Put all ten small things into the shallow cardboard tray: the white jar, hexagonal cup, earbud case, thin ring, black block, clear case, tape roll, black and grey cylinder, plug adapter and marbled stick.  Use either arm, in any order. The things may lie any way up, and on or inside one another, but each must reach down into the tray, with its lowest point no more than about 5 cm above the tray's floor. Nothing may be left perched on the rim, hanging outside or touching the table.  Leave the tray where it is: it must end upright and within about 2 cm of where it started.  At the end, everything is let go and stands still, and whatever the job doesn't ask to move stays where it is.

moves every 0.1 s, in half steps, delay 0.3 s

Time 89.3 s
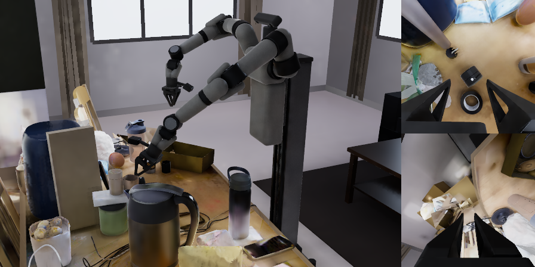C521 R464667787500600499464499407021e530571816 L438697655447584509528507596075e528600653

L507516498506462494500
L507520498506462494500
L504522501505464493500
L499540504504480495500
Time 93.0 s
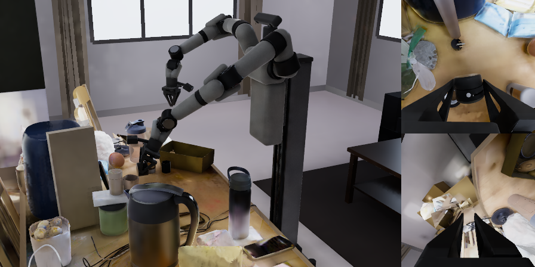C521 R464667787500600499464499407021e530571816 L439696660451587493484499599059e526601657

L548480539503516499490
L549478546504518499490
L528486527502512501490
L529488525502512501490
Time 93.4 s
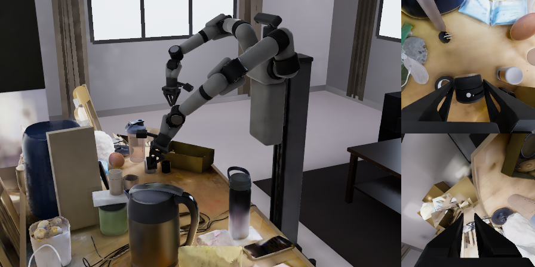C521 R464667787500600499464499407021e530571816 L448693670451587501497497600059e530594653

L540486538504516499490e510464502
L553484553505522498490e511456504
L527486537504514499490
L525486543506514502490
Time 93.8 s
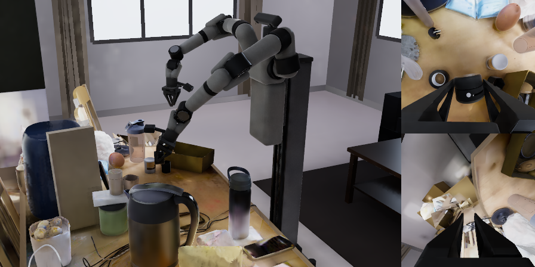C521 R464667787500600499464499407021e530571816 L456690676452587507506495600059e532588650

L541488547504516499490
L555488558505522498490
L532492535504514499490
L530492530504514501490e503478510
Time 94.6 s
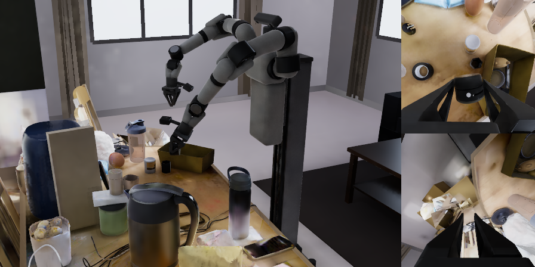C521 R464667787500600499464499407021e530571816 L472686690455587519525492596059e536579650

L547504547504520499490
L560504562507522498490
L536502541505514498490
L533508539503516499490e489496517
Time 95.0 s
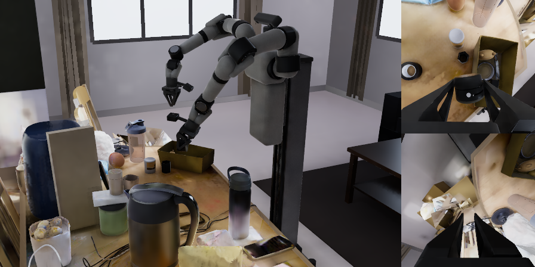C521 R464667787500600499464499407021e530571816 L479685699458587526535489593059e536576652

L544516550504520499490e486502521
L555520565507524498490
L552534563508526496490
L544548548506522496490
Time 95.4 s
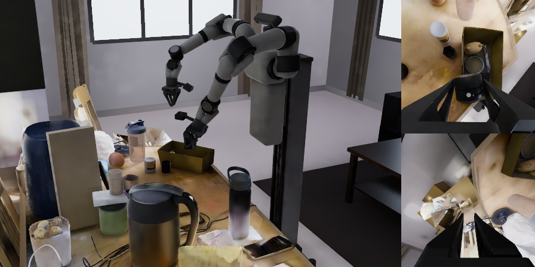C521 R464667787500600499464499407021e530571816 L487687706461587531544488589059e535576653

L538548537506518496490
L523534530507514498490
L515528523505512498490
L513528517504512499490
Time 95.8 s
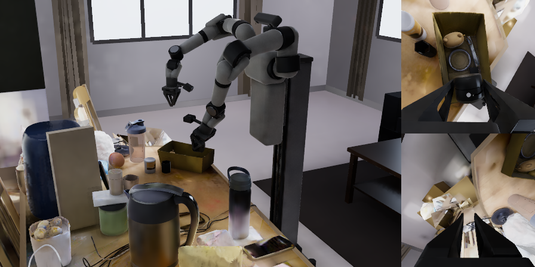C521 R464667787500600499464499407021e530571816 L496693715467586539556485582059e532580656

L510526514504510499490e498534489
L512522513503508497490e502534484
L509518510503506497490
L503510503
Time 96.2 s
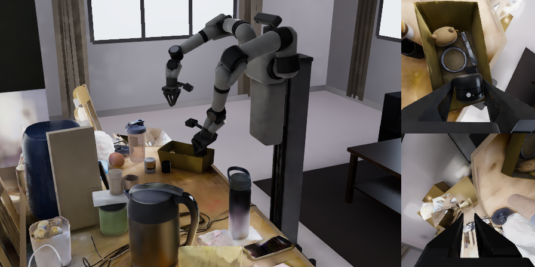C521 R464667787500600499464499407021e530571816 L498699717469585542561484577059e530585657

L501508504
L505512508
L505514508e503526486
L505514508e505526485
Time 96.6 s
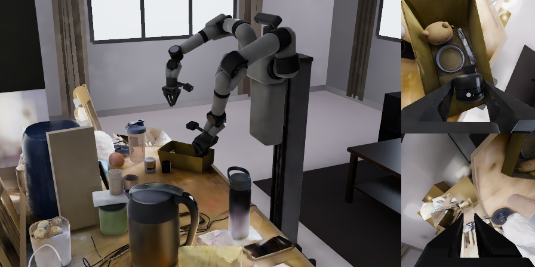C521 R464667787500600499464499407021e530571816 L498702718471585543563483576059e530589655

L507510505501500496514
L503506499499500497510
L500500500500500500509
hold
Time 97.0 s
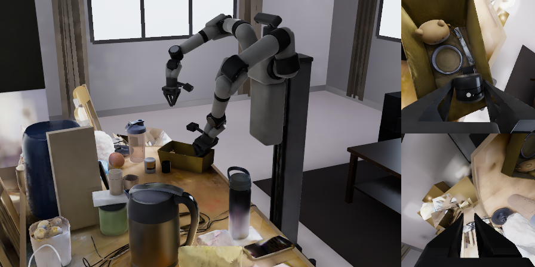C521 R464667787500600499464499407021e530571816 L499704719472585545564481575059e530593654

hold
hold
hold
hold
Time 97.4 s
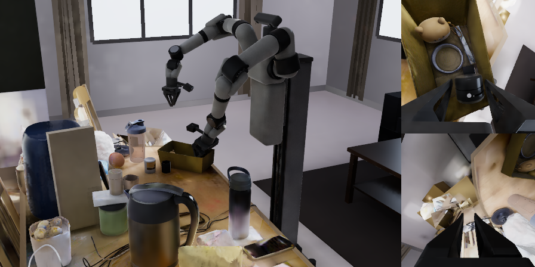C521 R464667787500600499464499407021e530571816 L499704719472585545564481575067e530593653

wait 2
L500488500498500499500
L498476499496502499500
L494460494495502496500
L488448487493500495500
L473444463491500495463
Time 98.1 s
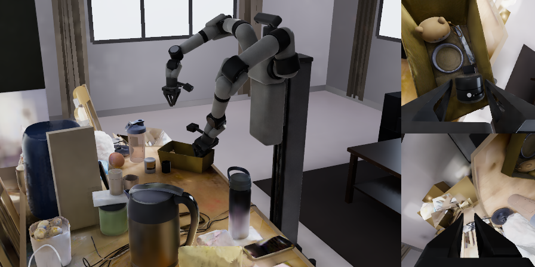C521 R464667787500600499464499407021e530571816 L499703719473586544564482575067e531592653

L465444443490500492463
L459462432488498493477
L460480434489500494500
L462492441492500493500e509490493
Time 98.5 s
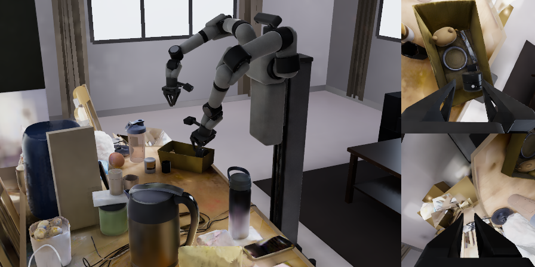C521 R464667787500600499464499407021e530571816 L496694714476589539564485575043e533583653

L462498440491500495500e506500489
L460504439493500495500
L470512440492502493500
L467514444492502493500
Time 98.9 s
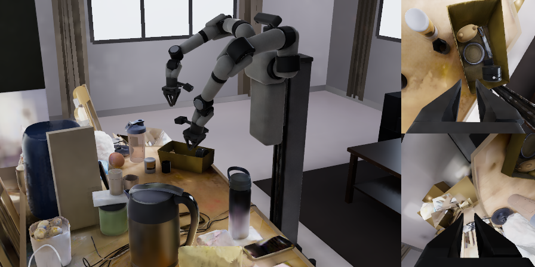C521 R464667787500600499464499407021e530571816 L487690700480593531563489576029e535576653

L467516445492502493500
L470518453494502494500
L472520454492502493500e489526500
L473524452492504493500e487530502
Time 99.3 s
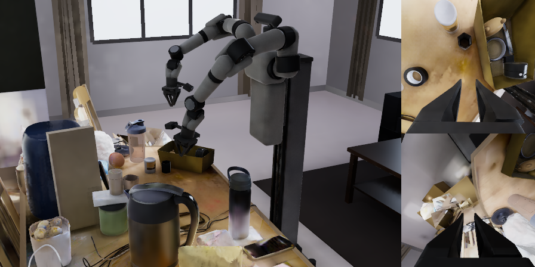C521 R464667787500600499464499407021e530571816 L479692686482596524562492578029e535578653

L472524454495502492500
L472526449493502491500
L469526455492504493500
L476526461494504494500
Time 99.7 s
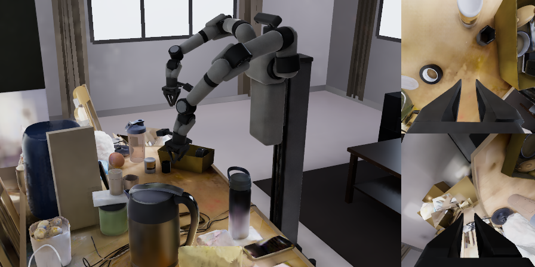C521 R464667787500600499464499407021e530571816 L472695674486597517563495578029e532582653

L488518481496502494500
L493516485498502493500
L491516484498504493500
L490516481496502494500
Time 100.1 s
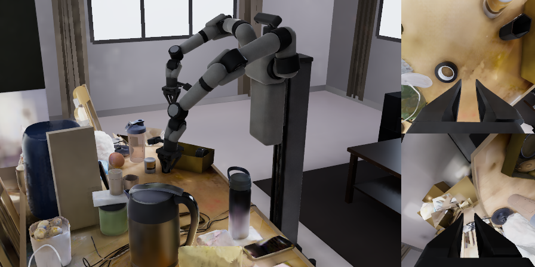C521 R464667787500600499464499407021e530571816 L466699663489599511563498578029e529587656

L494514487
L495512496
L495510496499504497500
L497508497
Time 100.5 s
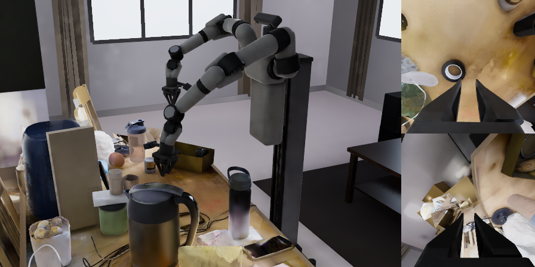C521 R464667787500600499464499407021e530571816 L463701658491599508562499578029e527591659

L497508501
L498508499499502496500
L496506499
L497506503
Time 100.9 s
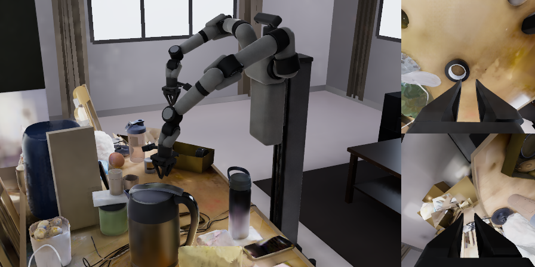C521 R464667787500600499464499407021e530571816 L462703656492599507563500578029e526593660

L501506504
L502504505
L501502509
L501502509
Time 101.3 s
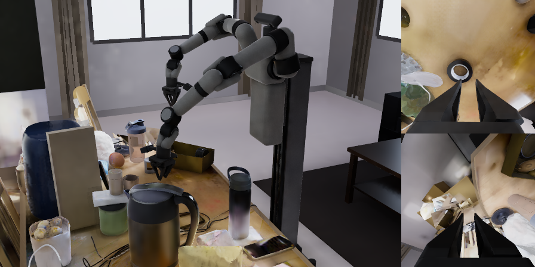C521 R464667787500600499464499407021e530571816 L460703654493600506563500578029e525594661

L500502506
hold
hold
hold
